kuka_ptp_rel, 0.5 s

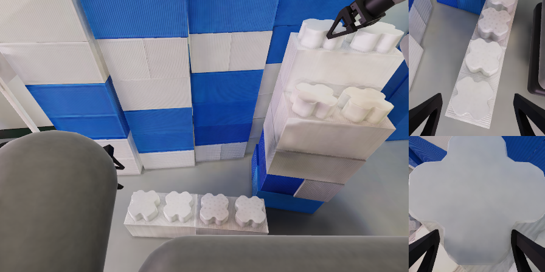R joints -68 14 14 -42 -45 41 -85, 707 -333 797, 48 34 -81, 58 -81 1, 73. L joints -10 66 -26 -73 23 -26 -66, 436 347 428, 16 -71 -68, -97 -22 1, 75. Torso joints 277. Base. Camera 63 62 1013, 70 0 -72, 1 -100 0

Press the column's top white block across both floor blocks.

R: PTP_REL {A1 1.67, A2 -3.06, A3 6.58, A4 -1.67, A5 -8.43, A6 -1.86, A7 -2.10}
R: GRIP(18.7)
L: PTP_REL {A1 0.49, A2 -3.48, A3 5.26, A4 5.09, A5 -1.51, A6 -2.42, A7 -5.21}
L: GRIP(76.4)
SET_torso({t1 5.7})
